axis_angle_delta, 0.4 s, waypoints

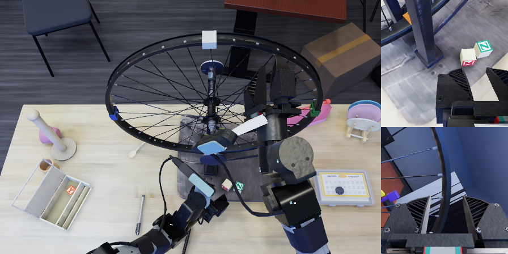R 414 -131 627, 95 4 30, -27 -35 90, 56. L 322 -60 93, 64 -56 -52, -66 -75 0, 44. Camera 7 1 1117, 48 3 -88, 2 -100 -3

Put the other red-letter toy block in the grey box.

right position: 0.0 0.0 0.0; rotation: -0.31 0.92 -0.26 0.2; gripper: 5.6
left position: 3.5 -3.2 -4.5; rotation: 0.35 0.81 0.47 0.5; gripper: 4.5
